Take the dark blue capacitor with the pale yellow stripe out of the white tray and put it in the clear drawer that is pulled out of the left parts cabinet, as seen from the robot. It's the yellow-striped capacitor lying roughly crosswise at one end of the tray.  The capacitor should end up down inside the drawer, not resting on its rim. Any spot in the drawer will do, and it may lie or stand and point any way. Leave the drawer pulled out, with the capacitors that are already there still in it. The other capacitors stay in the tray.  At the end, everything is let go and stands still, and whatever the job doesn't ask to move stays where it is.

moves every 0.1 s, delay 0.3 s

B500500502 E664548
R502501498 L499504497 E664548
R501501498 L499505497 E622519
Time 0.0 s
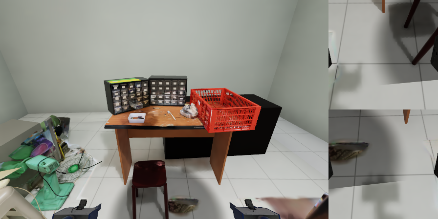C524 R597694366501568574600501497086e597642237 L401695369499569572600502499087e395642241 E504526

L499503498 E552501
R501501498 L498503498 E510500
R501501498 L498503498
L493480503499497501500
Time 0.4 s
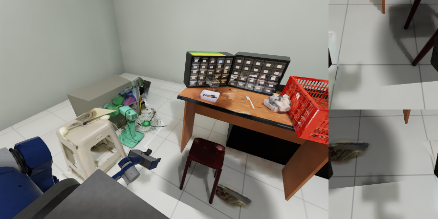C534 R657689298538568563585501448086e593638186 L488691398536569563586502450087e420638289 E531534

L487457508498494501500
L485448511498493500500
L485450510498493500500
L485449510498494500500
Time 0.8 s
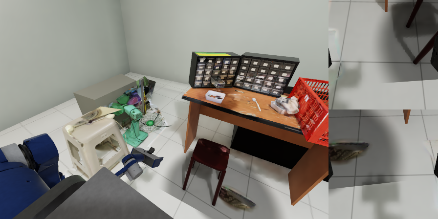C534 R659689292540568562583501445086e591638183 L492685399535570562586502450087e422638293 E533534

L485449510498494500500
L485448511498493500500
L485448511498493501500
L486448511498493501500
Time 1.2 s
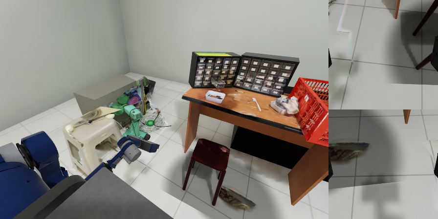C534 R659689292540568562583501445086e591638183 L485664403529572563591500458087e425637301 E533534

L486448511499493500500
L486447511499493500500
L485447511498493500500
L485447511498494500500
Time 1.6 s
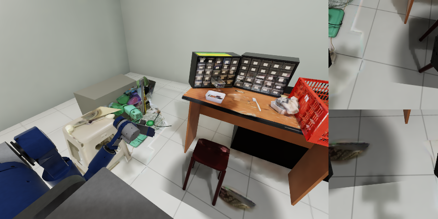C534 R659689292540568562583501445086e591638183 L479642407521575563595500468087e432632316 E533534

L485447511499494500500
L485447511499493500500
L486447511498493500500
L486446511498493500500
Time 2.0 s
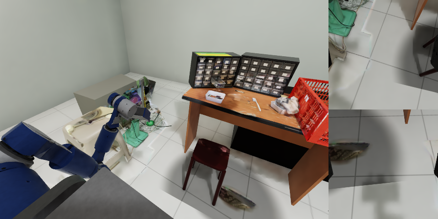C534 R659689292540568562583501445086e591638183 L472621411515576563597500477087e441622333 E533534

L485446511499493500500
L485446511499493500500
L485447510498493500500
L491468506499496500500
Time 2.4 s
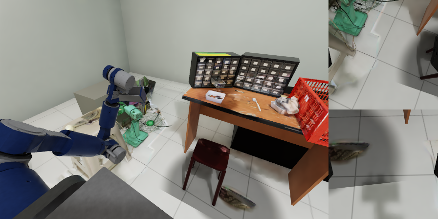C534 R659689292540568562583501445086e591638183 L466599416509578561599500487087e447605349 E533534

L497490502
hold
hold
B505501497
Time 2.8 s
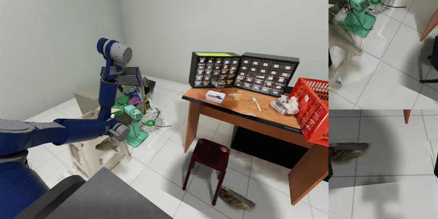C534 R659689292540568562583501445086e591638183 L462582419504579561600499494087e450589358 E533534

B510501493
B515502490
B518502488
B519503487
B519503487
B519503487
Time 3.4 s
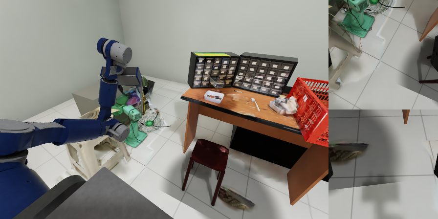C534 R660689293540568562583501444086e591638183 L462582419504579561600499494087e450589359 E533534

B519503488
B519503487
B519503487
B519503487
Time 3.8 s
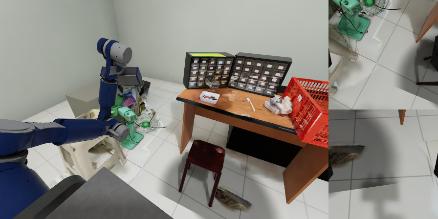C534 R653691292540568562583501445086e584640183 L456584419504579561600499494087e444591358 E533534

B519503487
B519503487
B519503487
B519503487
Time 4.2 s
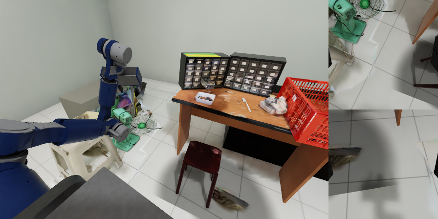C533 R653688293541568561582501443086e583636184 L457581422505579561600499492087e444588361 E533534

B519503487
B519503487
B519503487
B519503487
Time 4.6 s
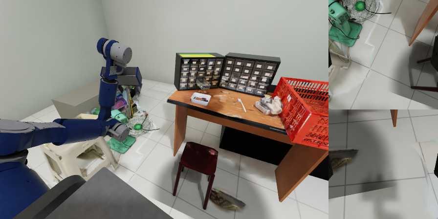C534 R653690289541568561583501444086e583638180 L457583418505579561600499493087e444590357 E533534

B519503488
B519503488
B519503487
B519503487
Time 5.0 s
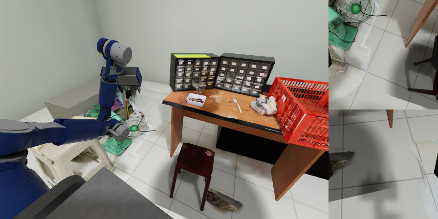C534 R652689292541568561583501444086e582637183 L456582421505579561600499493087e443589360 E533534

B519503487
B519503487
B519503487
B519503487
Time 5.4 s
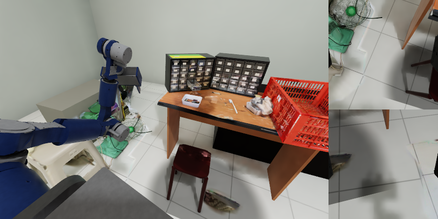C534 R654691292541568562583501444086e584640183 L457584420505579561600499493087e445591360 E533534

B519503487
B519503487
B519503487
B519503487
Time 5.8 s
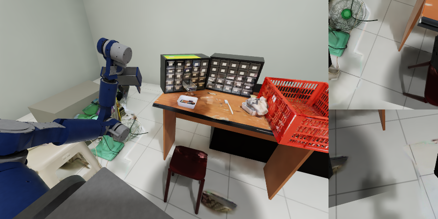C533 R654690293540568562583501444086e585638183 L457583420504579561600499494087e445590359 E533534

B519502487
B519502488
B519502487
B519502487
